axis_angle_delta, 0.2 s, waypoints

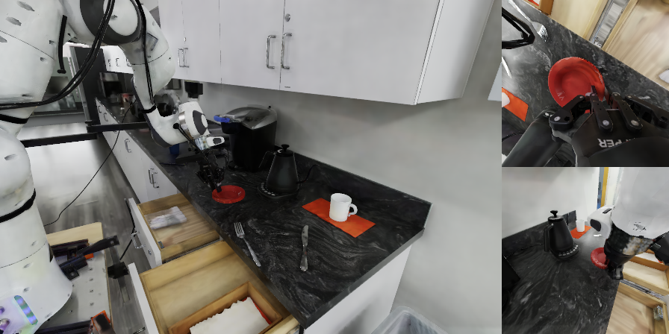R 539 242 276, 17 -27 -95, -48 81 -32, 22. Camera 176 -563 725, 51 78 -37, 84 -54 2

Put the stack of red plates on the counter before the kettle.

position: 3.8 -0.8 -1.2; rotation: 0.58 0.72 -0.40 1.1; gripper: 0.0
